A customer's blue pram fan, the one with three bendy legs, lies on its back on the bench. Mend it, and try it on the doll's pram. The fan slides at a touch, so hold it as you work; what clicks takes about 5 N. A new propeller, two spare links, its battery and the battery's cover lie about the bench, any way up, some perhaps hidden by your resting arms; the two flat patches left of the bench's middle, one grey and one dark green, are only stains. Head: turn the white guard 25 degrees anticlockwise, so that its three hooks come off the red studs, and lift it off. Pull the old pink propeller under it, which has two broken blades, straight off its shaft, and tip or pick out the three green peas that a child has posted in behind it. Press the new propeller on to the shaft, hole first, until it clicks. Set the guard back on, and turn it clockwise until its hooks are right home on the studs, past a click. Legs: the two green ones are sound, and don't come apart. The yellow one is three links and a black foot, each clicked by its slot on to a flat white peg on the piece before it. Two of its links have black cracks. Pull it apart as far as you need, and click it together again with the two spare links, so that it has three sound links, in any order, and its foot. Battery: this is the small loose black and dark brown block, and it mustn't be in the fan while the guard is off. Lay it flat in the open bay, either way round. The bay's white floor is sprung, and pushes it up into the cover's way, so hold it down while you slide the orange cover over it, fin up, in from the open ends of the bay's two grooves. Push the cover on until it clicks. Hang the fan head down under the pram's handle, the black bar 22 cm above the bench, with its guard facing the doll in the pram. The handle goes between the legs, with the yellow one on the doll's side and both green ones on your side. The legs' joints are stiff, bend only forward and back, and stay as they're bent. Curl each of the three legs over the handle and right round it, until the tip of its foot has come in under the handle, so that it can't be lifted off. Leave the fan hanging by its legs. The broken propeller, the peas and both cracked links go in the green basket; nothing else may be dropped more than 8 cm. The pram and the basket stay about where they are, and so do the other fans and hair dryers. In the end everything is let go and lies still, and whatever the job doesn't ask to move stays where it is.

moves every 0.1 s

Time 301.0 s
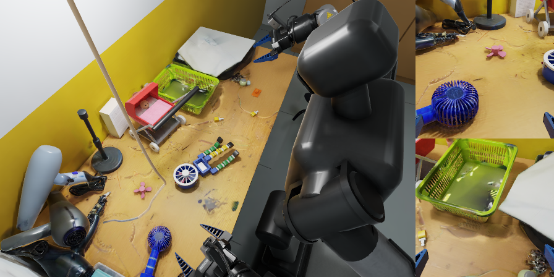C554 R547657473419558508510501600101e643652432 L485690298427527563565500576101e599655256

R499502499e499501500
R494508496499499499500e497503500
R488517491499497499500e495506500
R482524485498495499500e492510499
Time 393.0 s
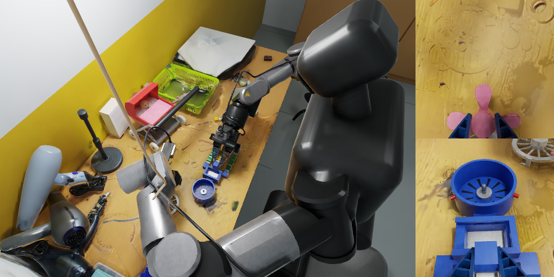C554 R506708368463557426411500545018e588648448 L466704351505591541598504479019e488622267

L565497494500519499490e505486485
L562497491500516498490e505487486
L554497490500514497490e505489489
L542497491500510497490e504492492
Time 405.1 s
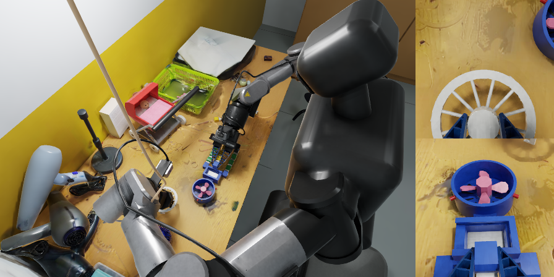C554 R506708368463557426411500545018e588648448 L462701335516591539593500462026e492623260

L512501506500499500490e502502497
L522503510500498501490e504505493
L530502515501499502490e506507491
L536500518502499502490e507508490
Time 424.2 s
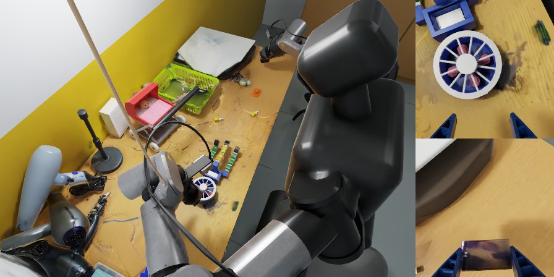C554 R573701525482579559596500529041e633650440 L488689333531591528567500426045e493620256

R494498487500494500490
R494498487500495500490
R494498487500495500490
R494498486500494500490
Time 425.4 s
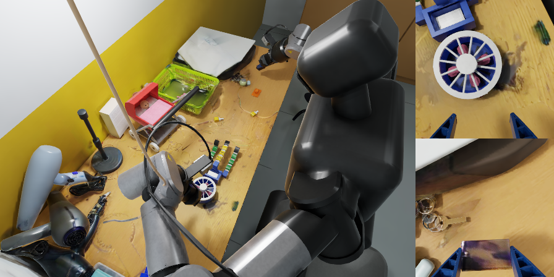C554 R566700508468579553586500551041e641648436 L488689333531591528567500426045e493620256

R493498487500495501490
R494498487500494500490
R494498486500494500490
R494498487500495500490
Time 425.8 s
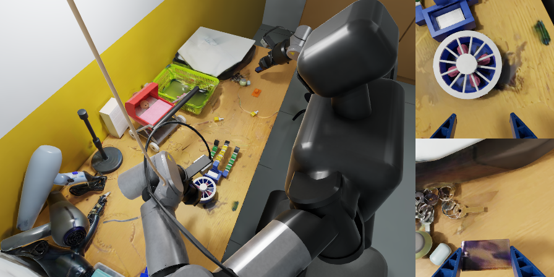C554 R564699503464579550581500558041e643647435 L488689333531591528567500426045e493620256

R493498487500495501490
R493497486500494501490
R494498486500494500490
R494498487500494500490
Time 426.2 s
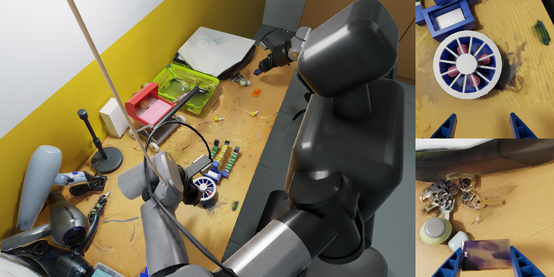C554 R561699497460579547576500565041e645647434 L488689333531591528567500426045e493620256

R493498487500494500490
R493497487501495500490
R493497486501495500490
R494498486500494500490
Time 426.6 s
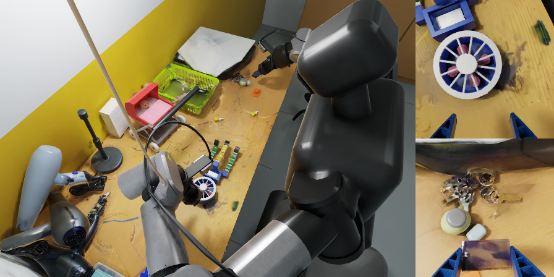C554 R558698492457579544571500570041e646646433 L488689333531591528567500426045e493620256

R494499486499494501490
R494497487500495501490
R494497487500495500490
R493498486500494500490
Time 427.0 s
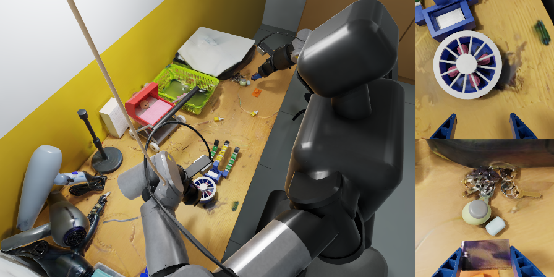C554 R556697486453579540565500576041e647645432 L488689333531591528567500426045e493620256

R493498487501494500490
R493498486501494500490
R494498486500494500490
R494498486500494500490
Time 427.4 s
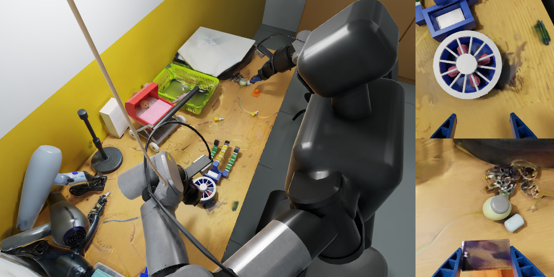C554 R554697480450579536559500581041e648645432 L488689333531591528567500426045e493620256

R493497487500494500490
R493497486500494501490
R493497486500494501490
R494498486500495500490
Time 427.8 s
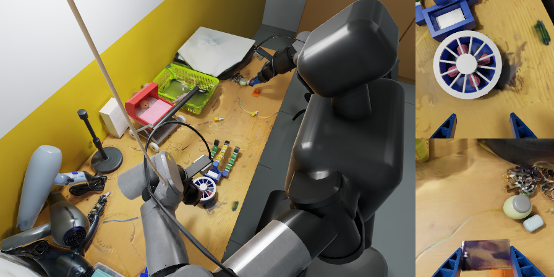C554 R551696475447579532552501586041e649644432 L488689333531591528567500426045e493620256

R494498487501495500490
R494498486500494500490
R493498486500494500490
R493498487500494500490
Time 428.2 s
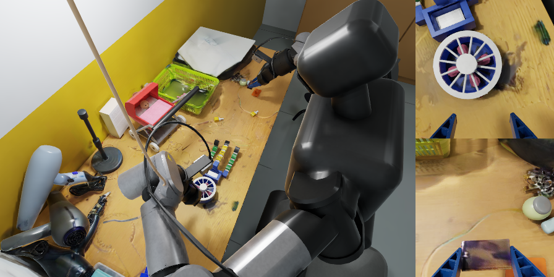C554 R549695469445579527545500589041e649643432 L488689333531591528567500426045e493620256

R493498486500494500490
R493497486501494500490
R493497485501494500490
R493498486500494501490
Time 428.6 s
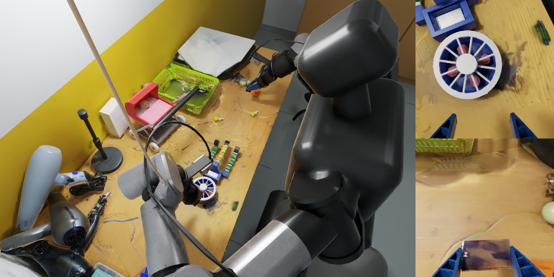C554 R546695464443579523537500593041e649642433 L488689333531591528567500426045e493620256

R493498486500494501490
R494498486500494500490
R494498485500494500490
R493498486500494500490
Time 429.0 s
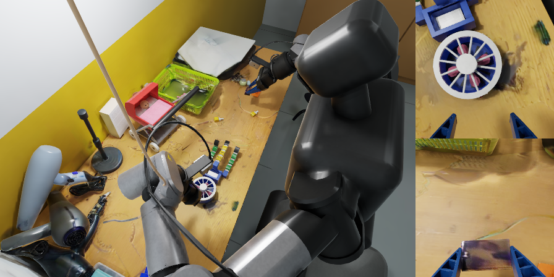C554 R544695458441579518530500595041e648642433 L488689333531591528567500426045e493620256

R492498485500494500490
R492498486500494501490
R493498486500494501490
R493499486500494500490
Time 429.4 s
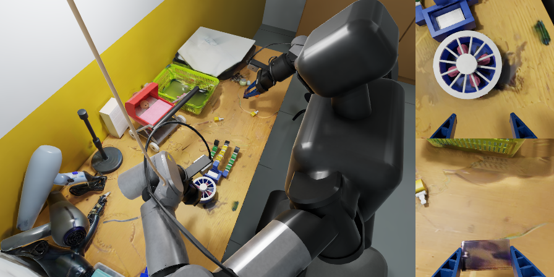C554 R542694453440579513522501598041e647641435 L488689333531591528567500426045e493620256

R492498486501494500490
R492498486501494500490
R493499485500494500490
R493499485500494501490
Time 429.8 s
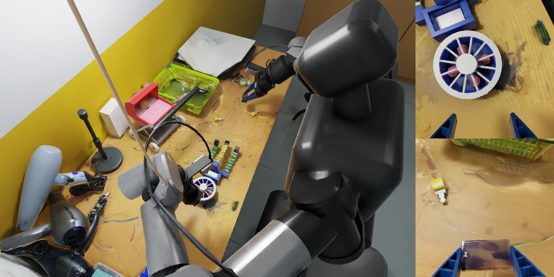C554 R539694447439579508514500599041e646641436 L488689333531591528567500426045e493620256

R493499486500494501490
R493499486500494500490
R493499485500494500490
R493499485500494501490
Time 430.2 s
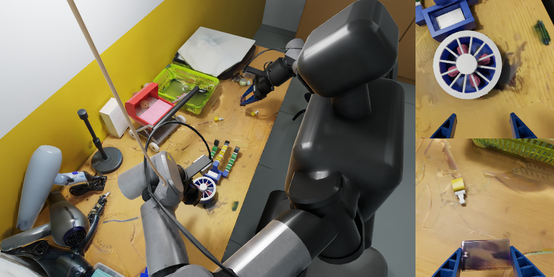C554 R537695442438579503506500600041e644641438 L488689333531591528567500426045e493620256

R493500486500494501490
R493499486500494500490
R493499485500494500490
R493499485501494500490
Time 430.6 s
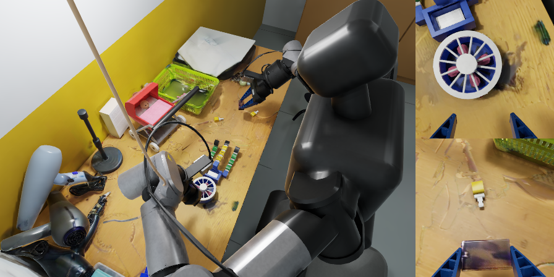C554 R534695436438579498498501600041e642641440 L488689333531591528567500426045e493620256

R493499486501494501490
R493499486500494501490
R493499486500494500490
R493499486500494500490
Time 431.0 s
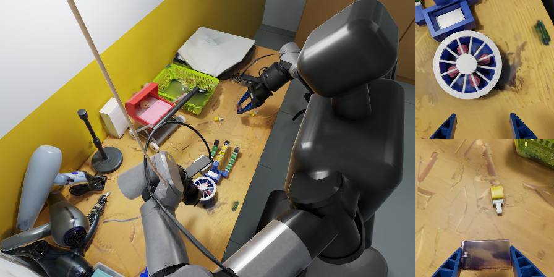C554 R532695431439579493490500599041e639641442 L488689333531591528567500426045e493620256

R493499486500494501490
R493499486500494501490
R493499485500494500490
R493499485500494500490
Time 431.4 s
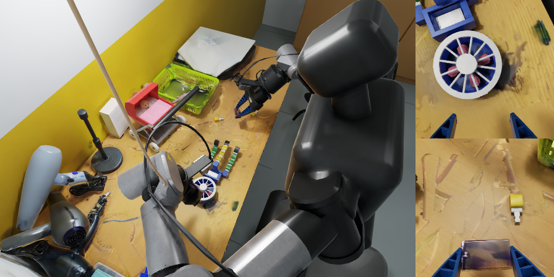C554 R529695425439579488482501598041e635642443 L488689333531591528567500426045e493620256

R493499486501494501490
R494499486501494500490
R494499485500494500490
R493499486500493501490
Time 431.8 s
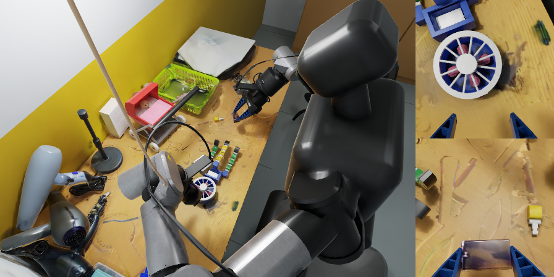C554 R527696419440579483473500596041e631643445 L488689333531591528567500426045e493620256

R493500486500494501490
R492500488500495500490
R493500488500495500490
R493500488500495500490
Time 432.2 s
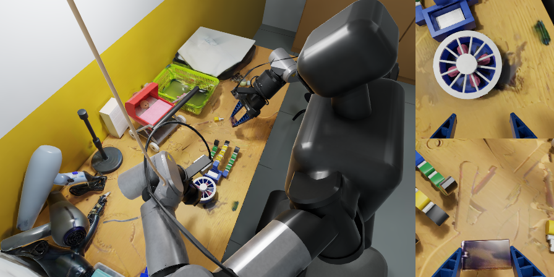C554 R525696413442579478465500594041e627645446 L488689333531591528567500426045e493620256

R493501488500495500490
R492500488500495501490
R493500488500495500490
R493501488500495500490
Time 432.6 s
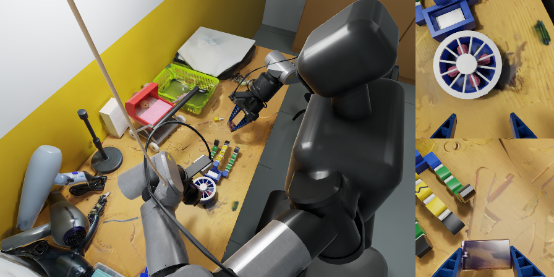C554 R523696408444579474458500591041e622647447 L488689333531591528567500426045e493620256

R492500488500494500490
R493500488500495500490
R492500488500495501490
R493501488500495500490
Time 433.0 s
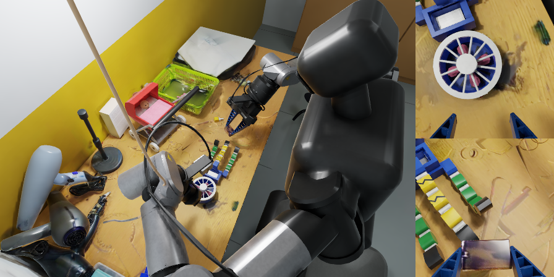C554 R520696402446579470450500587041e617649447 L488689333531591528567500426045e493620256

R493501488499495500490
R492500488499495500490
R493500488500495500490
R493500487500494501490
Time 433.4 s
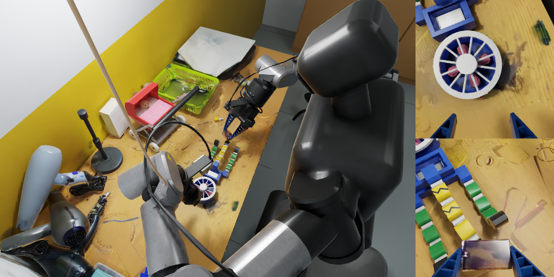C554 R518696397449578465443500582041e611651447 L488689333531591528567500426045e493620256

R493500487500495500490
R493501488500495500490
R492500488500495500490
R493501488500495500490
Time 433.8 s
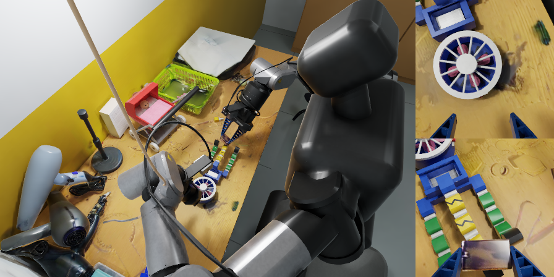C554 R516697391452579461437500578041e606653446 L488689333531591528567500426045e493620256

R492500487500495500490
R493500487500495500490
R493500487500494500490e485498501
R493501487499495500490e485496502
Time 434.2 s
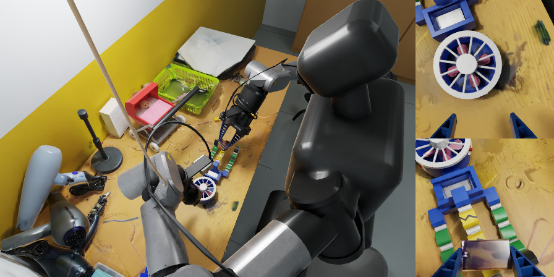C554 R513697386455578457431500572041e600654446 L488689333531591528567500426045e493620256

R492500488500495500490
R493501488500495500490
R493500487500495501490
R493501488500495500490
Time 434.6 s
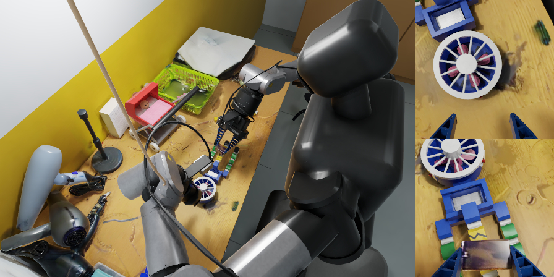C554 R511697380459578454425500567041e594655445 L488689333531591528567500426045e493620256

R493500488500494500490
R493500487500495500490
R493501487500495500490e483496499
R493501488500495500490e483494500
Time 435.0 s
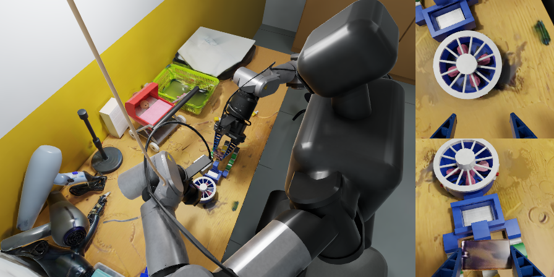C554 R509698375463578450420500560041e588655444 L488689333531591528567500426045e493620256

R493500490501495500490
R495500493500497500490
R495500493500497500490
R495501492500497500490
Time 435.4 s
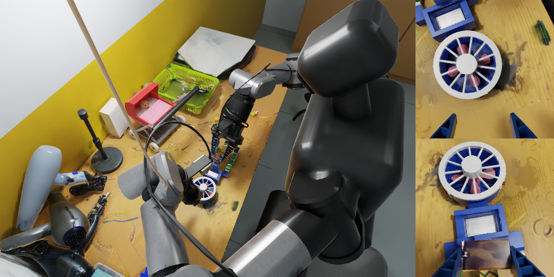C554 R507698371465578449417500556041e584654443 L488689333531591528567500426045e493620256

R495500492500497500490
R496500493500497500490
R496500494e491495500
R496500495500498500490e492494501
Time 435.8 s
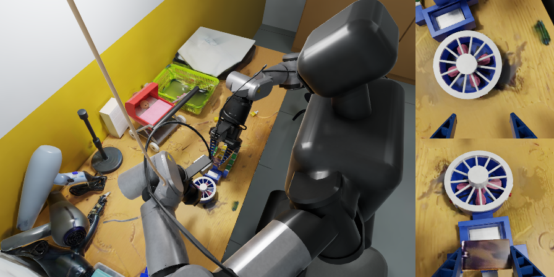C554 R506698368467578447415500552041e580654442 L488689333531591528567500426045e493620256

R496501497
R496501497500498500490
R497500495
R497500496500499500490
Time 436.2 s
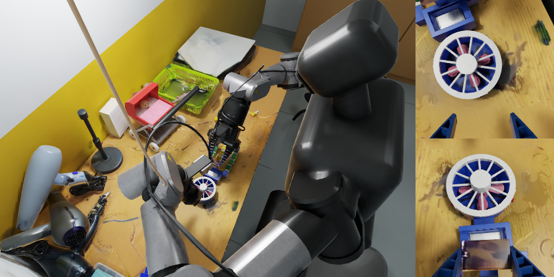C554 R505698366469578446413500550041e578653441 L488689333531591528567500426045e493620256

R497500496500498500490
R497500497
R497500496500499500490
R497501496500498499490
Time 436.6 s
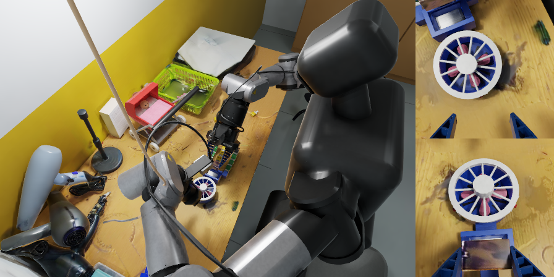C554 R504698365471578445412500547041e576653440 L488689333531591528567500426045e493620256

R497501496e493495500
R496500496500499500490e494494501
R497500498
R497500499500499500490
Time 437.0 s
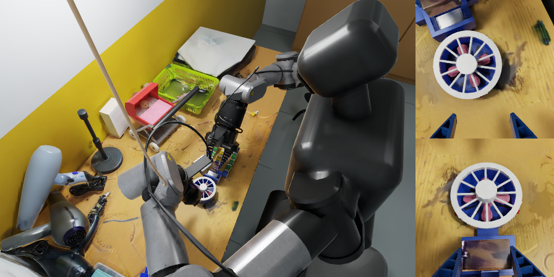C554 R504698363472578444411500545041e574652440 L488689333531591528567500426045e493620256

R498500499
hold
hold
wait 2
R499502500
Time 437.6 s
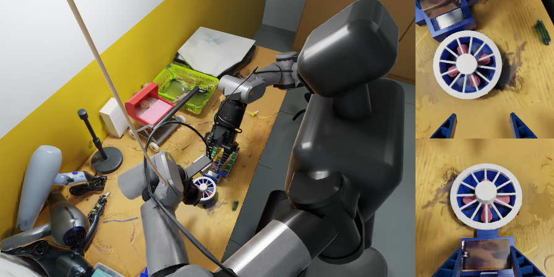C554 R503698363472578444411500545041e574652440 L488689333531591528567500426045e493620256

R499504500
R499505500
R500506500
R500506501
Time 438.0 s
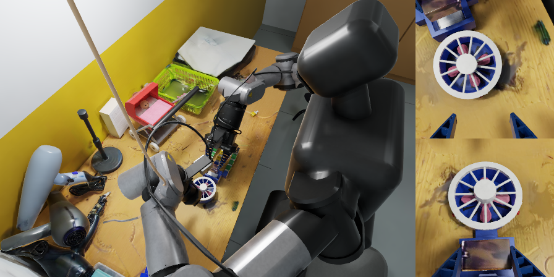C554 R503700363472578444411500545041e574653440 L488689333531591528567500426045e493620256

R500506501500501500490
R500505500
R501505499
R501505500
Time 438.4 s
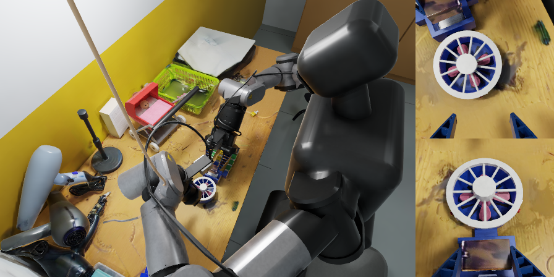C554 R503702363472578444411500545041e575654439 L488689333531591528567500426045e493620256

R500506500
R500506500500501500490
R500505500
R501505500
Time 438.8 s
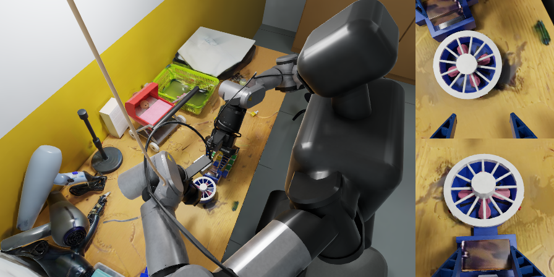C554 R503704363471578445411500546041e575654439 L488689333531591528567500426045e493620256

R500505500
R500505500
R500505500
R500506501
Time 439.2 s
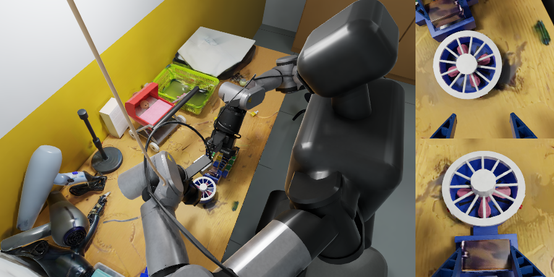C554 R503705363471578445411500546041e576655439 L488689333531591528567500426045e493620256

R501506501
R501505500
R500505500
R500505500
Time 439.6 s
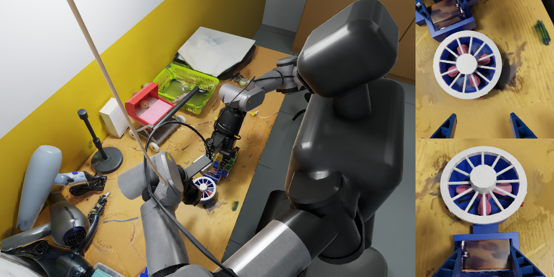C554 R503707363471578445411500546041e576656438 L488689333531591528567500426045e493620256

R500505500
R500505500
R500503500
hold
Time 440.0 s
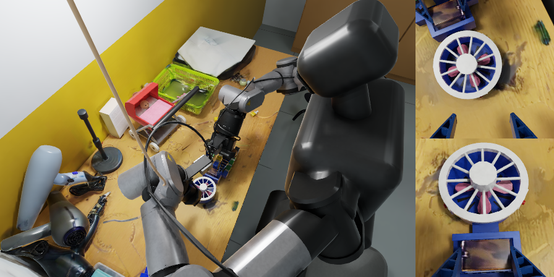C554 R503708363471578445411500546041e576656438 L488689333531591528567500426045e493620256

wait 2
R500501501500501500514
R500501501500501500508
R501500500500500500506
hold
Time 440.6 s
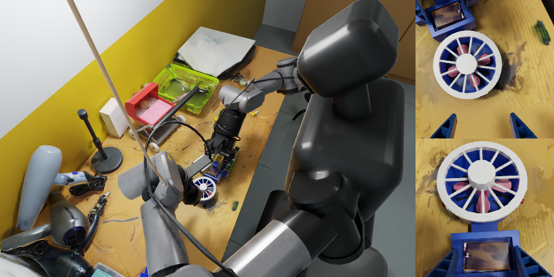C554 R503709363471578445412500547049e576656438 L488689333531591528567500426045e493620256

hold
hold
R501480499
R500462499
R496451500
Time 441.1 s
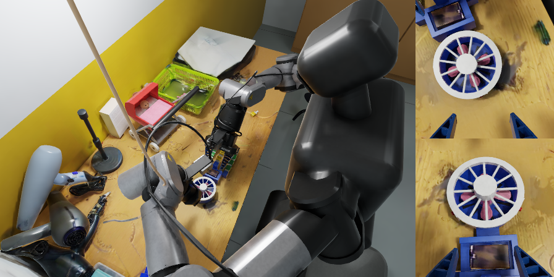C554 R504700363472578445412501547049e574653439 L488689333531591528567500426045e493620256

R497452500
R498471500
R498490500
hold
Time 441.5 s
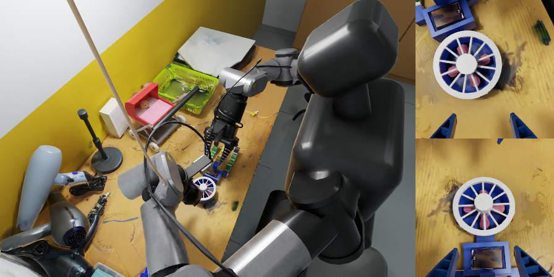C554 R503690363471578445412500547049e572649441 L488689333531591528567500426045e493620256

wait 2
R500499503500502500500e501500501
R498501510498505499500e507503502
R495503520497510497500e515507504
R494507532495516496500e523510505
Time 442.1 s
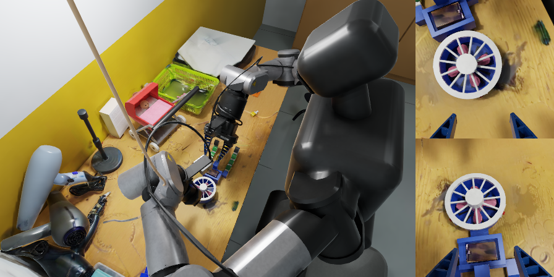C554 R502690368467577445417504555049e576651442 L488689333531591528567500426045e493620256

R494511545494521495500e533513506
R498516556494525494500e540513506
R503519567495528493500e545511506
R511523576495531492500e550508504
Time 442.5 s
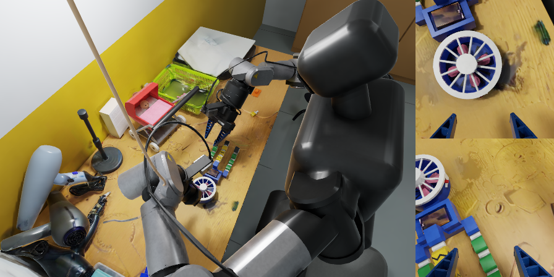C554 R501696391454576454443515581049e592655444 L488689333531591528567500426045e493620256

R520526584496532491500e554505502
R531528589498533491500e555500501
R540527592500533490500e555495499
R551525590502531490500e553490497
